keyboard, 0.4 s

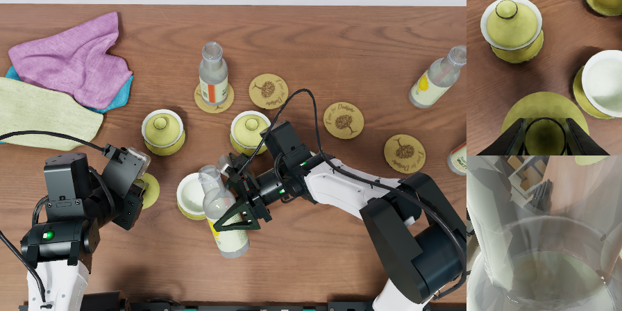R -15 799 169, -87 24 -42, -17 66 73, 60. L -166 765 218, 33 76 56, 87 -1 -50, 27. Camera 913, 2 94 34, 100 -2 0

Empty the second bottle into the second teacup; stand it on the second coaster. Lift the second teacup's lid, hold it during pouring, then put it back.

R> a5 f4 s6 k1 q1 l1 x12 L> a1 r1 x12
